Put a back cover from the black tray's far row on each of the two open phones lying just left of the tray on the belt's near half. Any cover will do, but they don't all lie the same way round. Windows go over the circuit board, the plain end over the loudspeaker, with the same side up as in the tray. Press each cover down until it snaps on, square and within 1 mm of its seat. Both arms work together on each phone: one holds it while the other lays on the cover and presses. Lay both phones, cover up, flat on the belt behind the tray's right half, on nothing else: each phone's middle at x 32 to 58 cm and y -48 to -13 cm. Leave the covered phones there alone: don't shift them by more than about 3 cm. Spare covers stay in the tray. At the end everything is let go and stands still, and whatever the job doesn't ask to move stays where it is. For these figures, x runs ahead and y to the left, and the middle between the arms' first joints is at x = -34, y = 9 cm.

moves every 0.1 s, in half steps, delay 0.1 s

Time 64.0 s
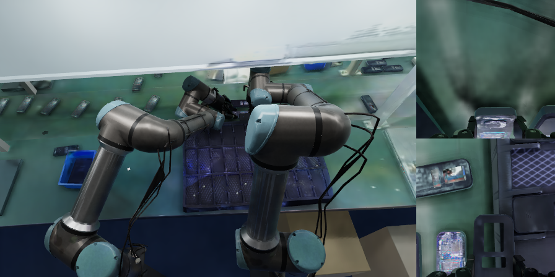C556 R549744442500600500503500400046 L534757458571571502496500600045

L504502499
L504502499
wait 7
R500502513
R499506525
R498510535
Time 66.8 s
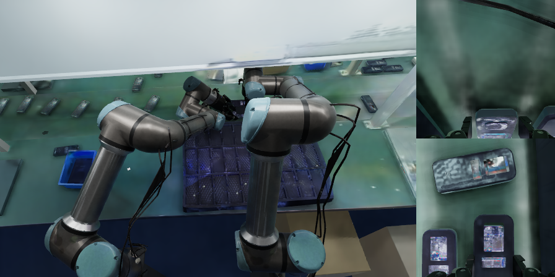C556 R546750458503600501503500400046 L535758458571571502497500600056

R487512500
R489510501500500494490
R489510501
R489510501500500494490
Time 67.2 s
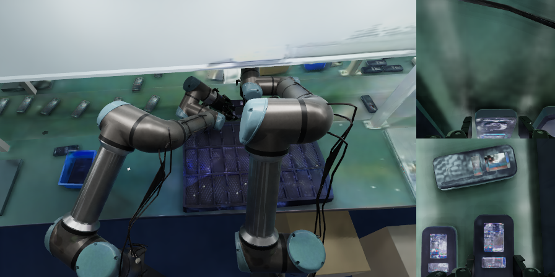C556 R545751458505600501503500400046 L534758458571571502497500600056

R489510501
R490510499500500494490
R490510499
R490512499500500494490
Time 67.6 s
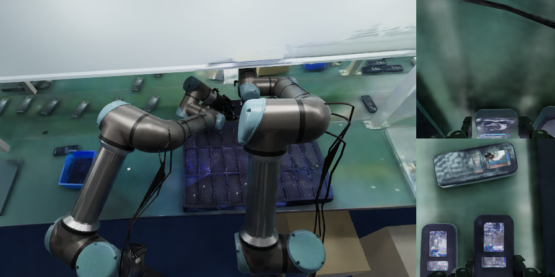C556 R544752458507600501503500400046 L534758458571571502497500600056

R490512499
R492510500
R492510500
R494508500499500496490
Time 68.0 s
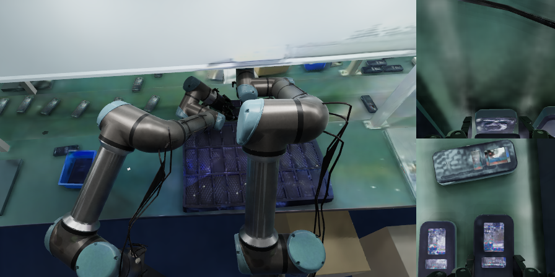C556 R543753458509600501503500400046 L534758458571571502497500600056

R494508500
R496510501
R496510501
R496510499
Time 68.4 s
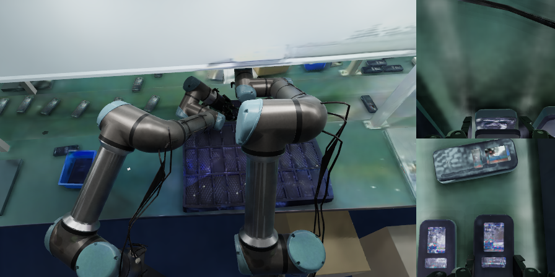C556 R542754458510599501503500400046 L534758458571571502497500600056

R496510499
R498510499
R498512499
R498512499
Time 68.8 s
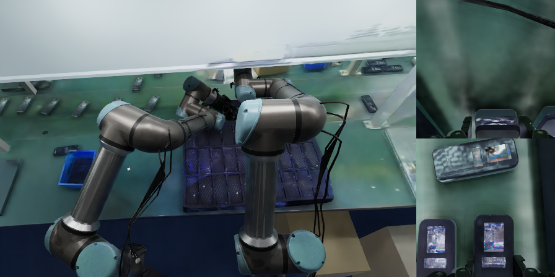C556 R542754458511599501503500400046 L534757458571571502497500600056

R499514497
R499514497
R499512497
R499510497
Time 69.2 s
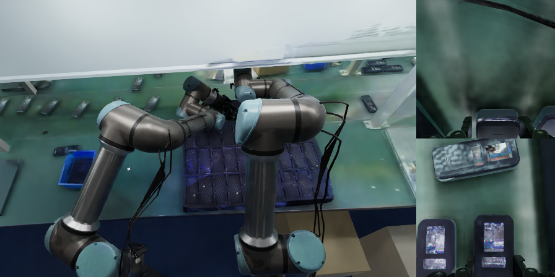C556 R542755458511599501503500400046 L534757458571571502497500600056

R499508497
R499506497
R499506497 L500500500500500500460
R499504497 L500500500500500500460
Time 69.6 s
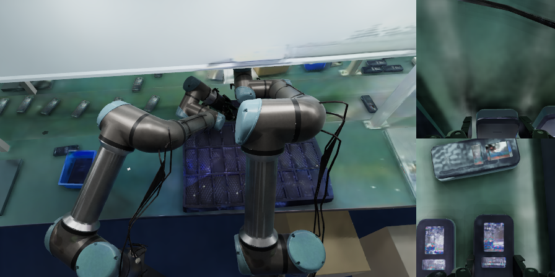C556 R542756458511599500503500400046 L534757458571571502497500600056

L500500500500500500460
hold
L500500500500500500460
L501500498498500499460
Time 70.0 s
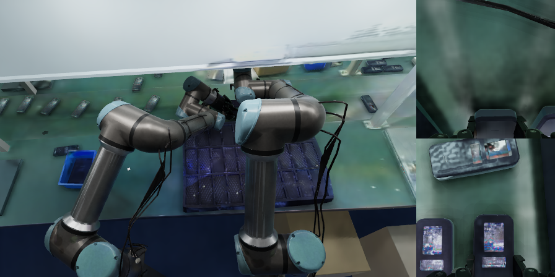C556 R542756458511599500503500400046 L534757458571571502497500600046

L501500498498500499460
R499500502501500504490 L501500498498500499460
R499502502501500509490
R499504502500500513490
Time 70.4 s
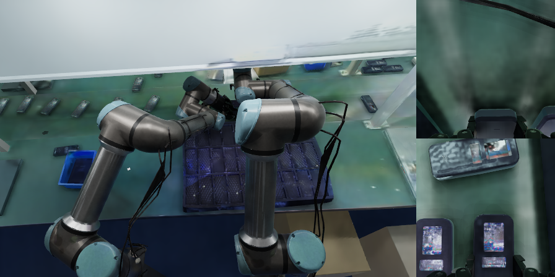C556 R542757458511599500503500400046 L534757458571571502497500600046

R499504502501500517490
R499502502501500517490
R499502502500500519490
R499502502500500515490
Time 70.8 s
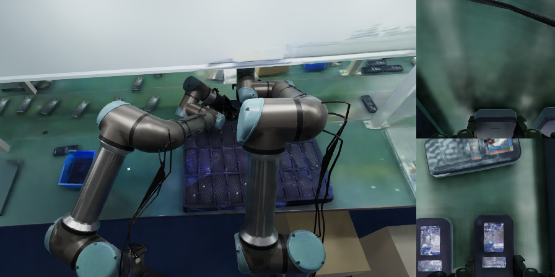C556 R542758458504600500503500400046 L534758458571571502497501600046

R499502502500500513490
R499504502501500509490
R499506502
R499506502
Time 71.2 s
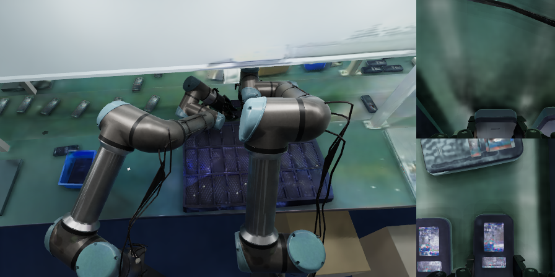C556 R542758458500600500503500400046 L534757458571571502497501600045

R499504502
R499504502
R499504502
R499504502 L502498501502500501514
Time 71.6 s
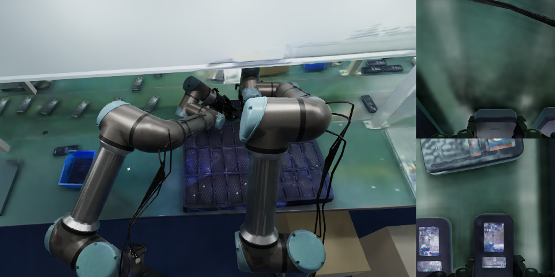C556 R542758458499600501503501400046 L534758458571571502497501600045

R499504502 L502498501502500501513
R499504502 L502498501502500501513
R499504502 L502498501502500501513
R499504502 L502498501502500501513
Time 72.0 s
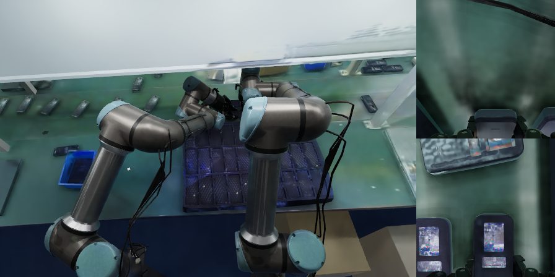C556 R542758458499600501503501400046 L534757458571571502497501600052

R499504502
R499504502
R499504502
R499504502
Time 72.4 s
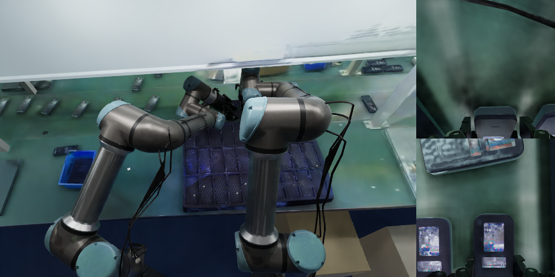C556 R542758458499600501503501400046 L535757458571571502497500600058

R499504502
R499504502
R499504502
R499504502
R499504502
R499504502
R499498502
R499492502
R499490502
R499488502
R501490503
R501490503
R501490503
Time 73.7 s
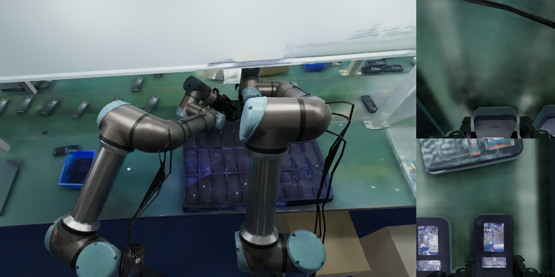C556 R541758457498600500503500400046 L535757458571571502497500600058

R501492504
R501492504
R501492503
R501494503
R501496503
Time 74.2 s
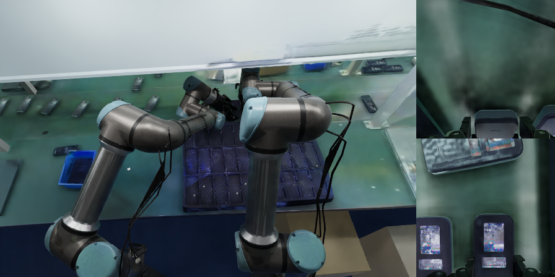C556 R541757458498600500503500400046 L535757458571571502497500600058

hold
hold
hold
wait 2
R501506498498500499514
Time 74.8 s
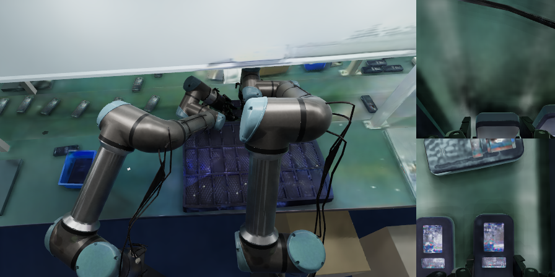C556 R541756458498600501503501400046 L535757458571571502497500600058

R501510498498500499506
R501512498498500499506
R501512498498500499506
R501510498
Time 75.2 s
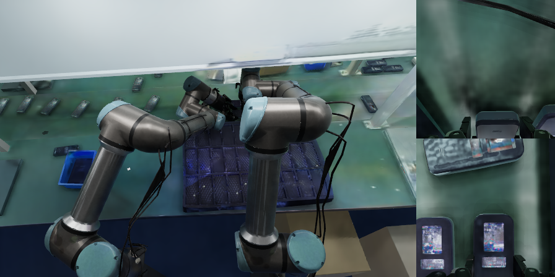C556 R542757458498600500503500400054 L535757458571571502497500600058

R500508500
R500506500
R500504500
R500498500 L492494500
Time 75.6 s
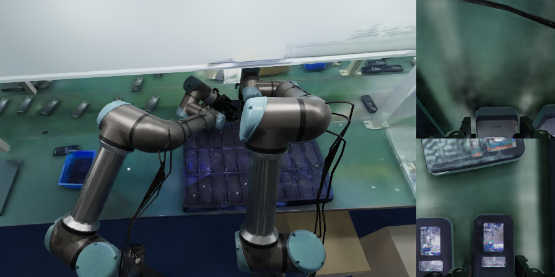C556 R542758458498600500503500400052 L535757458571571502497500600058

R500492500 L484488499
R498490499 L482486498
R498478499 L480476498
R498468499 L480468498
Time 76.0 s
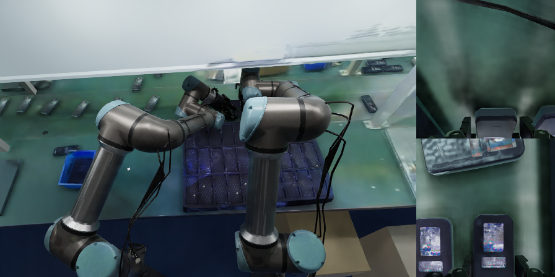C556 R542757458499600500503500400052 L533757458570571502497500600058

R500456500 L486462498
R500452500 L490456497
R500448500 L494452498
R500446500 L497450497
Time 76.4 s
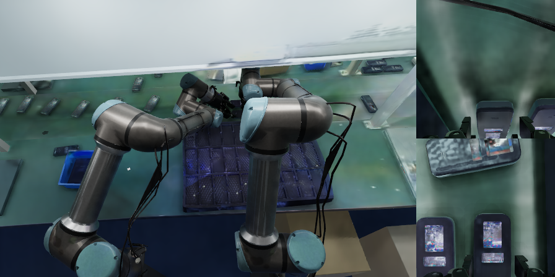C556 R542754458499600499503499400052 L531753458570571502497500600058

R500454500 L499456497
R500462500 L499462497
R500474500 L499474497
R500482500 L501482498
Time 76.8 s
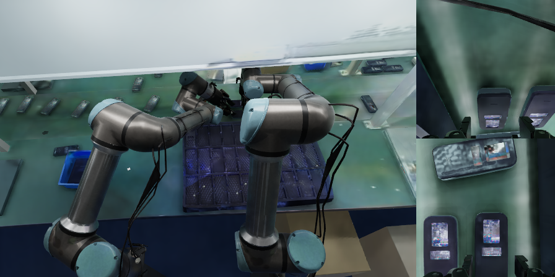C556 R542748458499600499503500400052 L531747458570571502497500600058

R500488500 L500488500
R500492500 L500492500
R499494502 L500494500
L500494500
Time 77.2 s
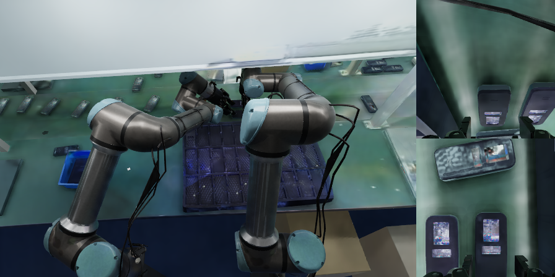C556 R542747458499600500503500400052 L531746458570571502497500600058

L500494500
hold
hold
hold
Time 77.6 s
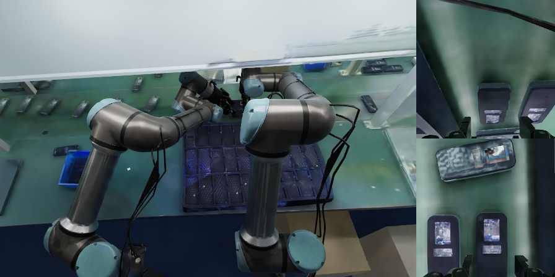C556 R542746458499600500503500400052 L531746458571571502497500600058

hold
hold
hold
hold
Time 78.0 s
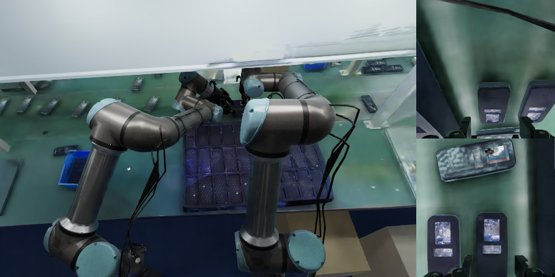C556 R542746458499600500503500400052 L531745458571571502497500600058

hold
hold
hold
hold
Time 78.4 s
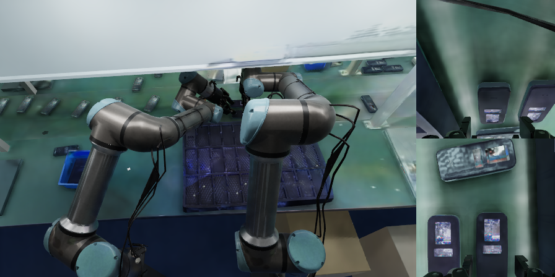C556 R542746458499600500503500400052 L531745458571571502497500600058

hold
hold
hold
hold
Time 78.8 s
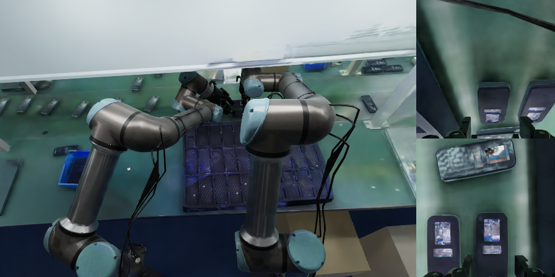C556 R542747458499600500503500400052 L531745458571571502497500600058

done
